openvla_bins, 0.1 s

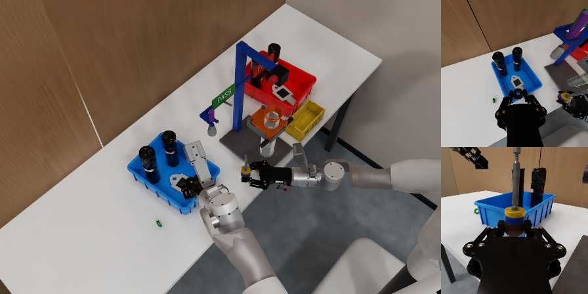R 75 82 1264, -100 -3 3, 4 -84 55, 30. L -80 93 1148, -37 -20 91, 88 -40 27, 29. Camera 1183, 0 -55 -84

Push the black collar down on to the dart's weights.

128 128 128 128 128 128 0 136 126 128 127 131 132 0
